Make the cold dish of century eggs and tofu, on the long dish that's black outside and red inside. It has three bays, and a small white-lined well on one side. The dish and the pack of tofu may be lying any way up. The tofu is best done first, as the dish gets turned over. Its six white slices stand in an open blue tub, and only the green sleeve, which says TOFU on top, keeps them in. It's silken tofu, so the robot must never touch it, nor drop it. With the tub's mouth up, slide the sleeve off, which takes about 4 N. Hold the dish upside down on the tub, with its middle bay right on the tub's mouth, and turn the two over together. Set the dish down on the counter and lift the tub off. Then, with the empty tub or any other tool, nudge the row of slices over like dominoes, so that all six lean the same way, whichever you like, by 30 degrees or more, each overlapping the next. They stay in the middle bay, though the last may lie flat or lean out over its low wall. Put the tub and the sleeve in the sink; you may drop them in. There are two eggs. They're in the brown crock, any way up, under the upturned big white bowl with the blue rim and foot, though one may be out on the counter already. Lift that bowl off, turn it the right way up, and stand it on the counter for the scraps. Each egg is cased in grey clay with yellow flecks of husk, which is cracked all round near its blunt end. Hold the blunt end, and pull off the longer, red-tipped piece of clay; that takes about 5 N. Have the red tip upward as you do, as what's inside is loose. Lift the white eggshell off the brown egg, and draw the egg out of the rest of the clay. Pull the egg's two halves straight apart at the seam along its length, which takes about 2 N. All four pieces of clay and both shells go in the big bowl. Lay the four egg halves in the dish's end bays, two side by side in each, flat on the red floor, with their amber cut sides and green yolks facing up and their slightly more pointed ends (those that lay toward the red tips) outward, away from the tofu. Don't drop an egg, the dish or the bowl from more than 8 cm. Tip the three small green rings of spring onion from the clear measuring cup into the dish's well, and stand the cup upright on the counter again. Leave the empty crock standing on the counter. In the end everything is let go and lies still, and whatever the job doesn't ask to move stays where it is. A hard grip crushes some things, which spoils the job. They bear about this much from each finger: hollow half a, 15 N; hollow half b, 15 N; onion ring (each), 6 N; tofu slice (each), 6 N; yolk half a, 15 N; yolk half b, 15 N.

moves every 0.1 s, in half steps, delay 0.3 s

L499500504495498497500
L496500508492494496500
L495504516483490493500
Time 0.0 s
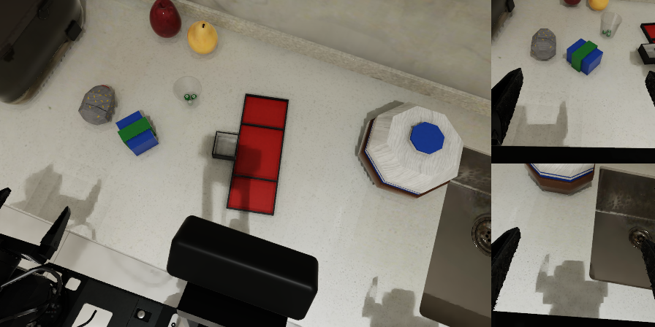C574 R574640223528535589596496472101 L416637278528529591596498472101

L493502523476486491500
L495504529472482491500
L496506533469480489500
L494510538470476493485
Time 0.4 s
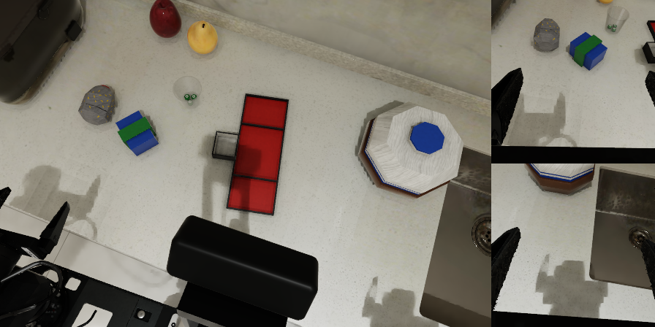C574 R574640223528535589596496472101 L415638280523537590597492478101

L501512540471480495485
L499518542472474497491
L504520545472472499500
L528526546473480501500
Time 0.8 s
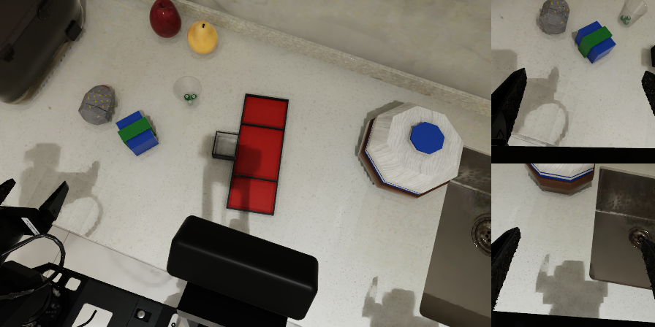C574 R574640223528535589596496472101 L414640286514553584598483495092

L531532549474480504500
L531542549478474509500
L534548550483470512500
L530534532488486508500
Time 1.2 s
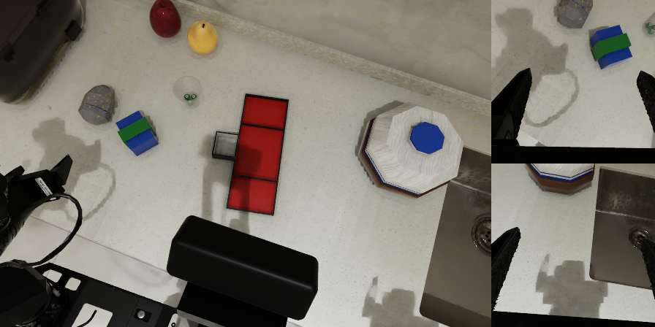C574 R574640223528535589596496472101 L414643295497566575596482519087

L532536525493490511500
L535540530500482513500
L542550530494484515500
L546552525499488515500
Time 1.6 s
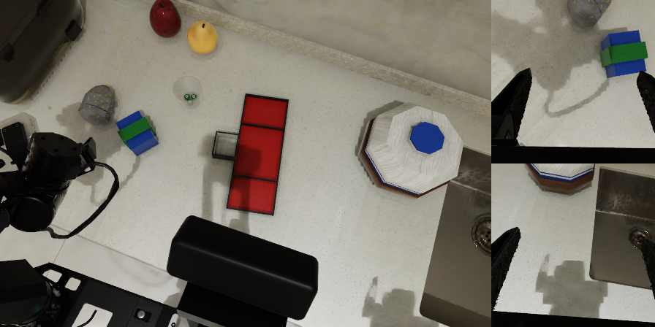C574 R574640223528535589596496472101 L418650303480571567592490538087

L549550521505488515500
L554560516506490517500
L554562509509494516500
L552564504509498516500
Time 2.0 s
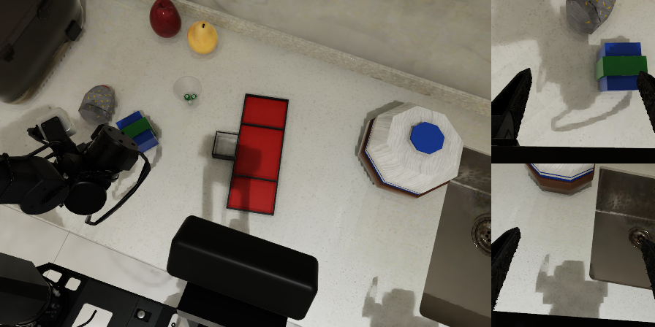C574 R574640223528535589596496472101 L425658309465567565586497550087

L552562499511500515500
L536540501508500510500
L530536494507502508500
L528532495510502505500
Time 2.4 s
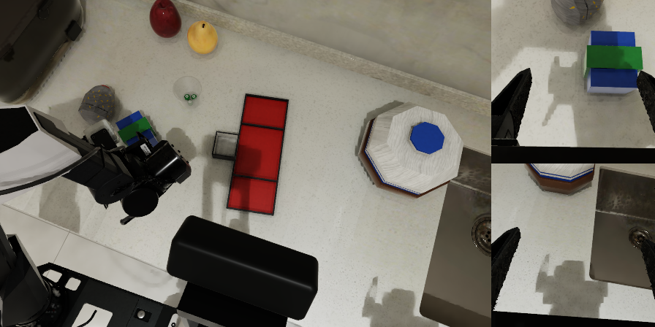C574 R574640223528535589596496472101 L434669311454558568584502555087

L531538492508504506500
L525530494508502506500
L522524495506502504500
L516518497503502503500
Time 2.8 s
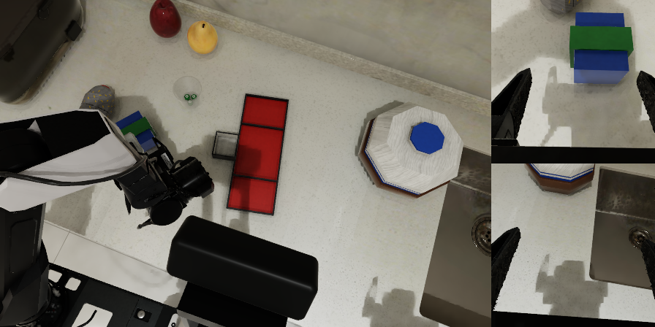C574 R574640223528535589596496472101 L440675310452550572584502555087

L511514496503502503500
L511514496505502503500
L511514494
L511514494503500501500
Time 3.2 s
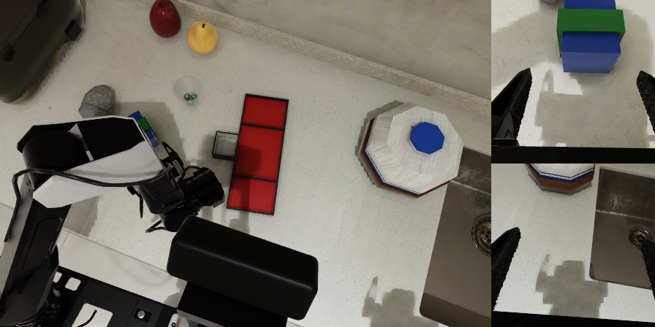C574 R574640223528535589596496472101 L444679310452546574584501554087

L511512496505502503500
L508510497
L504506499
hold
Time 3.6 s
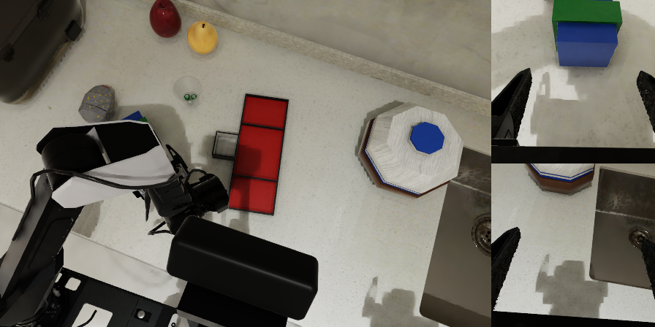C574 R574640223528535589596496472101 L446682309451543576584500554087

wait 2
L497504505
L493506511
L484512520
L478518528
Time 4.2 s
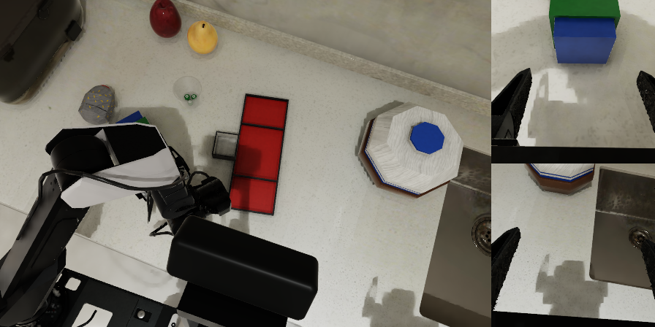C574 R574640223528535589596496472101 L447683309452542577585501553087

L482512521
L482512516
L485514518497500499500
L483516518
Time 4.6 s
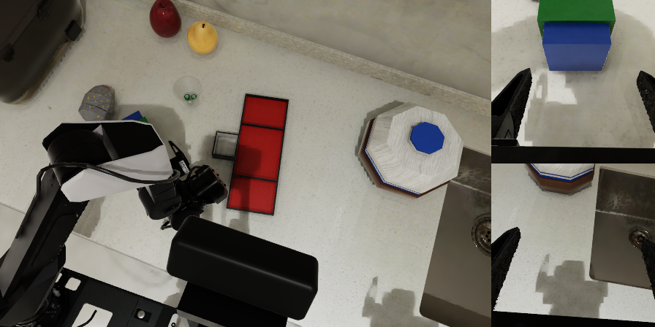C574 R574640223528535589596496472101 L445684313453542578585500552087

L484512516
L490510508
L492508507
L492508509
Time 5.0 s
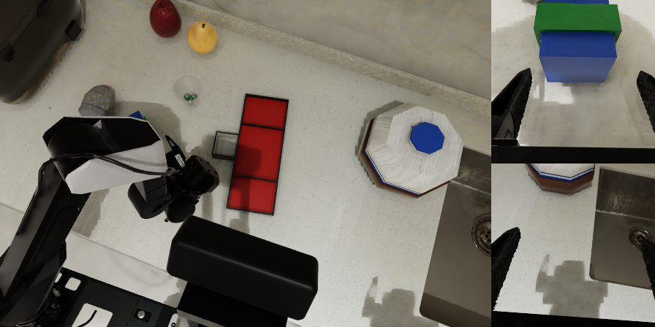C574 R574640223528535589596496472101 L443686317453542577585500552087

L489510510
L489510510
L491508505
L495506504
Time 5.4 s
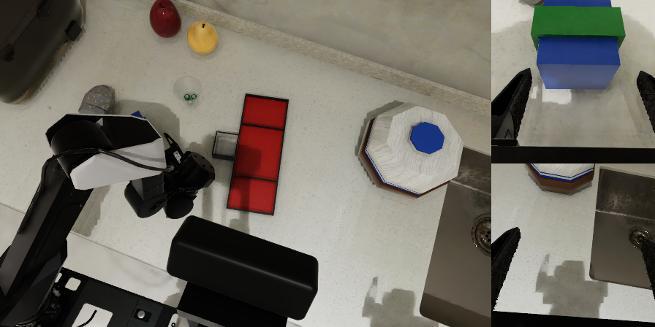C574 R574640223528535589596496472101 L442687318453542577585499552087

L497506503
L496504501499500498460
L497504499499500498460
L497502499498500501472
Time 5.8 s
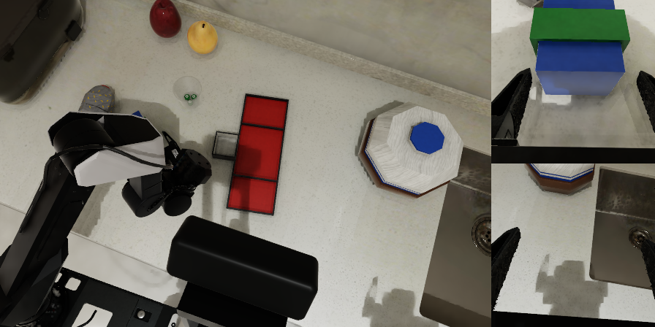C574 R574640223528535589596496472101 L441688320453542577585499552087

L498502501498500501487
L498502501500500500487
L498502501500500500487
hold
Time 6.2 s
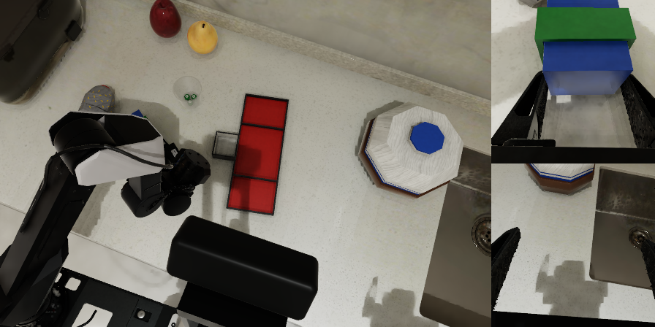C574 R574640223528535589596496472101 L441688320453542577585499552058

hold
hold
hold
hold
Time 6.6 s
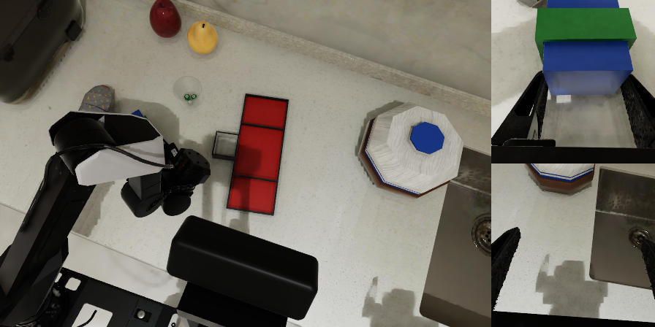C574 R574640223528535589596496472101 L441688320453542577585499552058

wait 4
L500496500
L500492500
L502470499
L502450499
L516438505499506496490
L530438507496512495490
L552454510494520494490
L566468514489528493490
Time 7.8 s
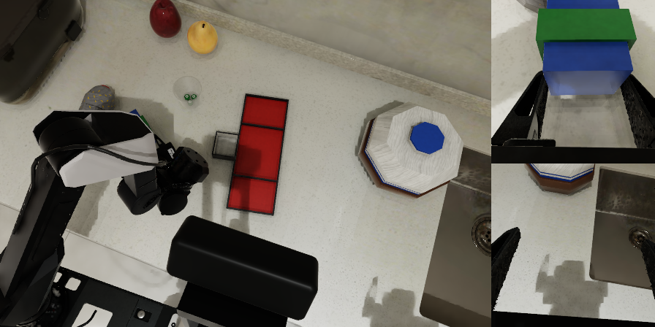C574 R574640223528535589596496472101 L439685319453545576586503551058

L575476517489532493490
L578472520493534492490
L551476515499518492490
L549472515502518493490
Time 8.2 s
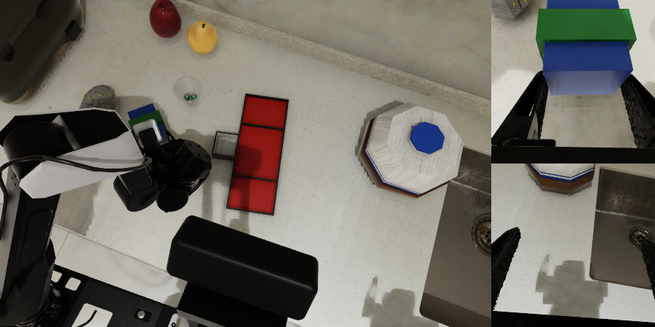C574 R574640223528535589596496472101 L449680320467554577593506536058

L564470521501530497490
L553470518504520492490
L551466519506518492490
L564462521505530496490
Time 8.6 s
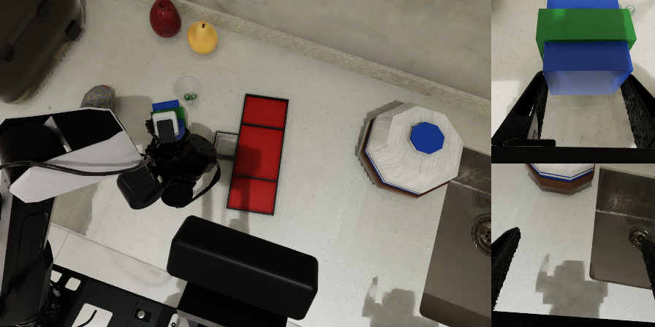C574 R574640223528535589596496472101 L460679322483559579598508516058

L553464518506520494490
L549458520510520492490
L562454521511530496490
L546458518510518492490
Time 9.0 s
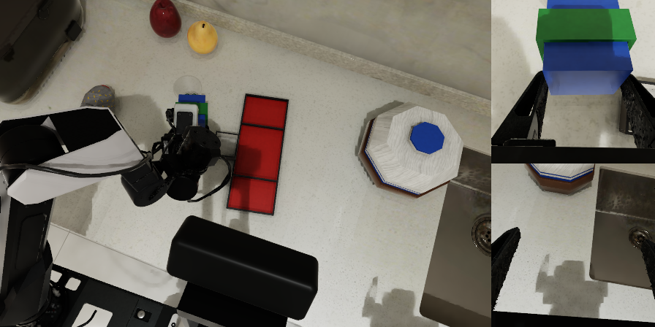C574 R574640223528535589596496472101 L470676325498560580600507497058

L546454518513518494490
L559448520516530497490
L546454516513518494490
L541452516513516494490
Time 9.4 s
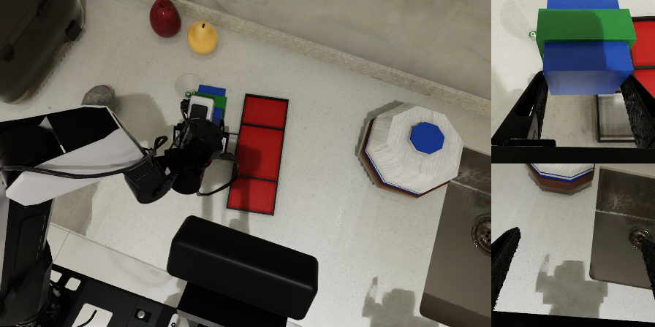C574 R574640223528535589596496472101 L479672327512558581598508480058

L553446518518528498490
L564432521524532496490
L560430522526528496490
L555432520526528496490
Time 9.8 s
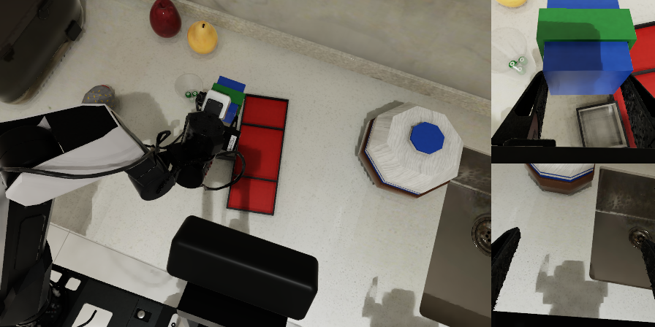C574 R574640223528535589596496472101 L488667330527553581592511462058

L553430520528528497490
L551426519530526496490
L548426518530524496490
L543426515533522497490
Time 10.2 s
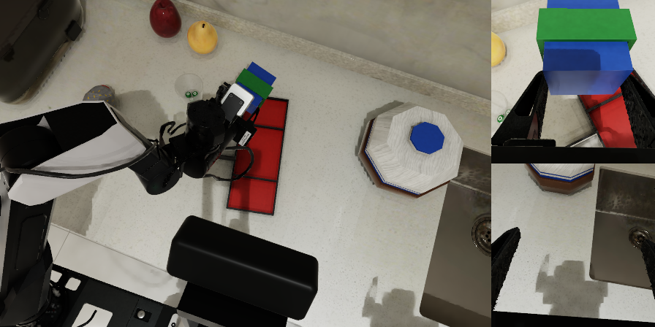C574 R574640223528535589596496472101 L500658332546542578580520443058

L540424514535522497490
L540424512535522497490
L536424513535520497490
L533424510537518496490
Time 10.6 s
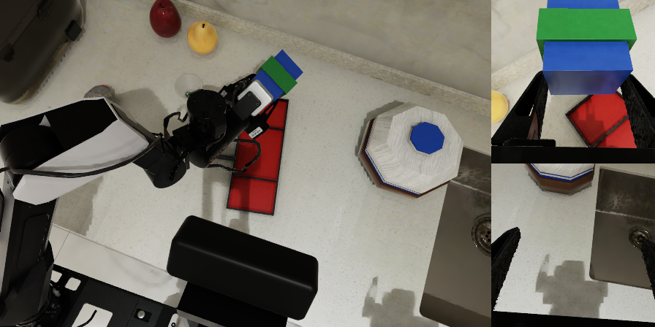C574 R574640223528535589596496472101 L510649333561529574566534433058

L530424509539516496490
L528424508539516496490
L525424506539516496490
L521424506539514496490
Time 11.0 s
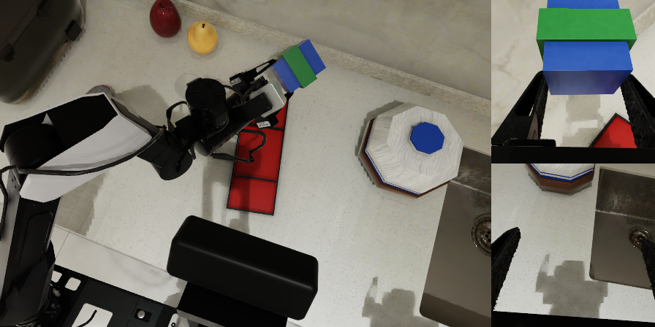C574 R574640223528535589596496472101 L517640334572514567553551432058

L520426504539512496490
L518428503540510495490
L517428501540510495490
L515430499540510495490
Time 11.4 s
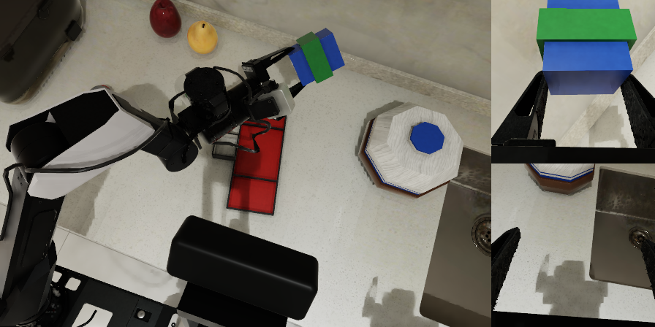C574 R574640223528535589596496472101 L523630334581500559543568440058

L512430498542510494490
L510432499542508494490
L508434497542506492490
L507434496542506492490
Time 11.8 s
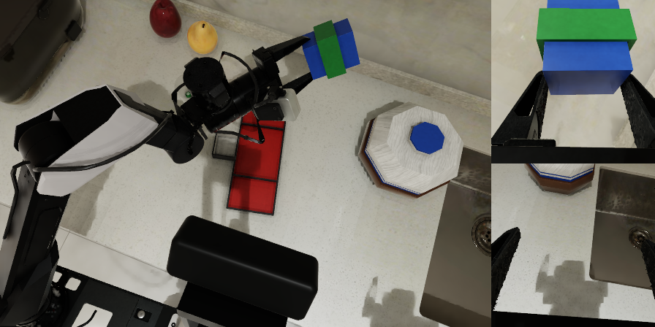C574 R574640223528535589596496472101 L527622334587487548536582456058

L504436494542506492490
R500498500 L502438493542504492490
R499498503 L502440493544504492490
R492478513503494501500 L502444493544504492490
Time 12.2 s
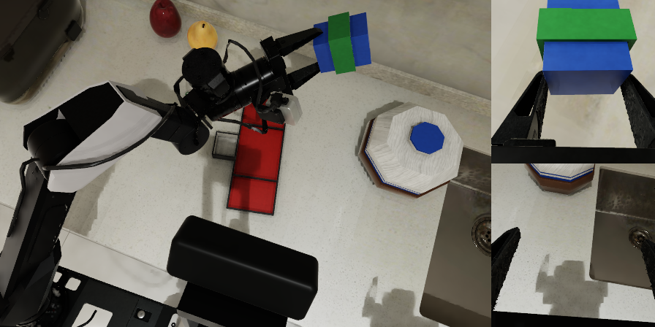C574 R574640223528535589596496472101 L530615332590476536534591477058

R489460523503488503500 L500446494542502492490
R486444534503484503500 L497450492535500492490
R480440542504480505500 L496454493531500492490
R483440544502480506500 L496456493530500490490
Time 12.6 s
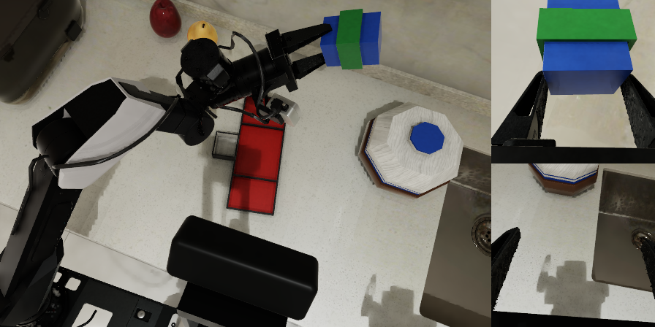C574 R573638225526534590597496474101 L531609331591466523534594502058

R492464528499490503500 L495464497520498491490
R487466532499486503500 L494466496518498492490
R486456540501484504500 L495462491525500492490
R485442549504482505500 L495458491529500492490
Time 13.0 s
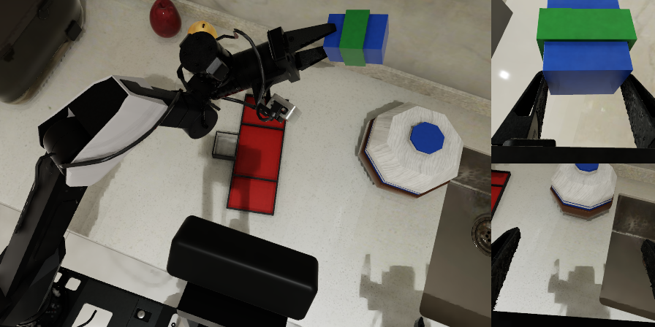C574 R570627232513531594599500486101 L532605330591461515536591519058

R491464537501486504500 L494464496521498493490
R494466538501488502494 L492466496518498492490
R480458547501478504494 L494466494525498492490
R483448556504478505500 L494466494528498491490
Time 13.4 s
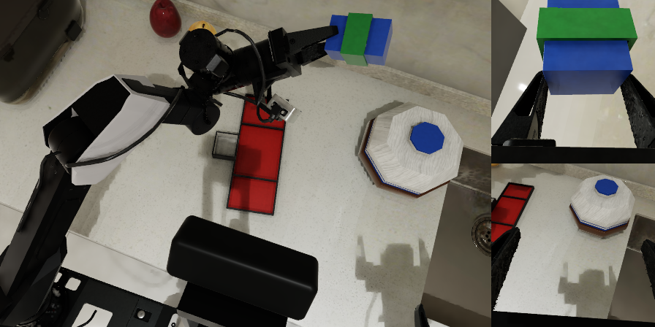C574 R567618238503529596600502497101 L532603328591458508537587531058

R489468542501484504500 L494466496520498491490
R496474544501488502500 L494468494520498491490
R494464552501486502500 L493468492525498492490
R489454563503480503500 L493466492528498491490
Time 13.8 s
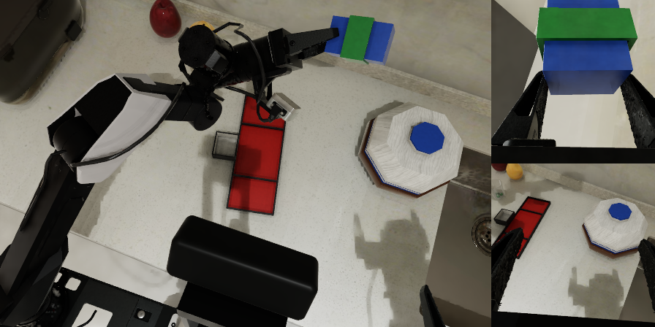C574 R563609246489526596599505510096 L532602327590456502539581543058

R490472546501484504500 L492468496520498491490
R496480550501486504500 L492470494520498491490
R490474558501480504500 L491470492525498492490
R490466571503478503500 L493470492528498491490
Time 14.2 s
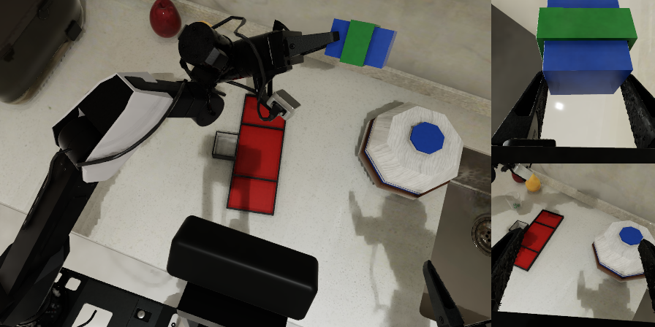C574 R561601255478523595597506522096 L532601326589455495541574554058

R496482552501486502500 L494470496520498491490
R493488555501484502500 L492472494520498489490
R487484563503478503500 L491474492524498490490
R487476576506474504500 L491474492528496491490
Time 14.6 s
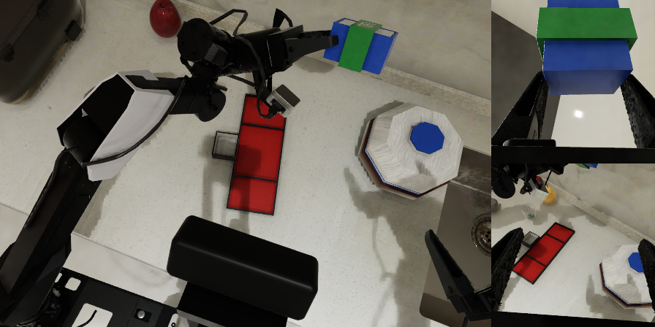C574 R559595265465519592594507534096 L531600325588454487543564564058

R487490580502474506500 L494474494530496490490
R488496584501474504500 L493474492530498488490
R488502578501474504500 L494476494526498489490
R489510580504472505500 L492480494530496488490
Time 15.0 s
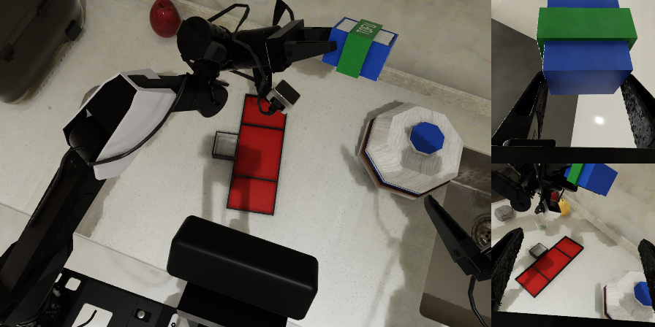C574 R556589275451514586587507548096 L531599324586454480544552573058

R487516582504472505500 L492480494532496487490
R491522573501476504500 L492480496528496489490
R490532571501474504500 L492482496528498489490
R487534570505472503500 L492482496530498488490
